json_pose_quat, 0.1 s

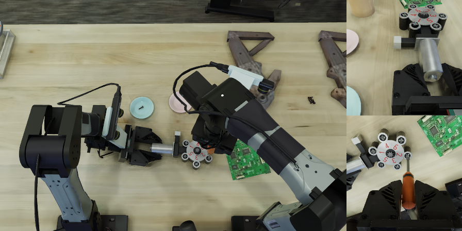R 198 -84 139, -3 -3 -100, -42 -91 4, 20. L 229 65 14, -8 -95 -30, -100 8 1, 29. Camera -14 7 893, 38 1 -93, 1 -100 -1
{"right": {"position": [0.198, -0.084, 0.139], "rotation": [0.020, 0.977, -0.213, -0.011], "gripper": 0.020}, "left": {"position": [0.229, 0.065, 0.014], "rotation": [0.436, 0.548, -0.592, 0.399], "gripper": 0.029}}

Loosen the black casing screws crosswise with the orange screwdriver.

{"right": {"position": [0.195, -0.082, 0.138], "rotation": [-0.001, 0.882, -0.470, -0.012], "gripper": 0.000}, "left": {"rotation": [0.435, 0.548, -0.592, 0.399], "gripper": 0.000}}
